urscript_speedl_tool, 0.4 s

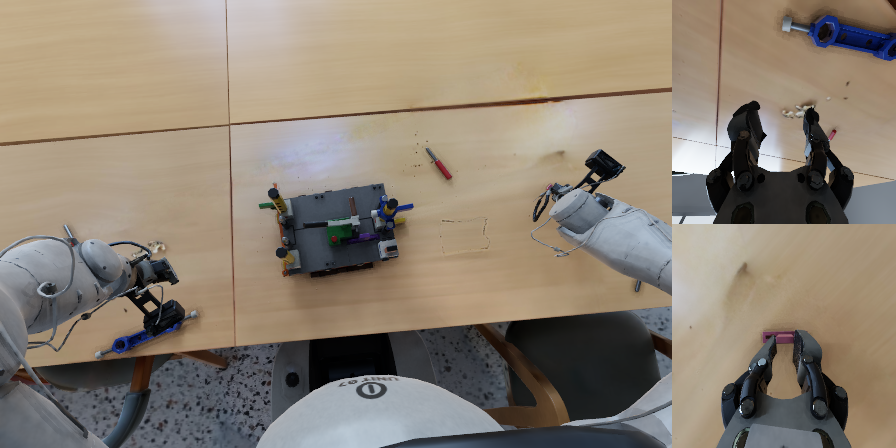R 601 876 265, 42 78 46, 74 0 -67, 23. L -395 784 36, 1 100 0, -83 0 -55, 56. Camera 909, 0 98 21, 100 0 0

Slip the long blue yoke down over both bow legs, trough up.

speedl(in_tool([0.000, 0.000, 0.000, 0.00, 0.00, 0.00]), a=5) # right
rq_move(255) # right
speedl(in_tool([0.035, 0.086, 0.004, 0.00, 0.01, -0.73]), a=5) # left
rq_move(137) # left
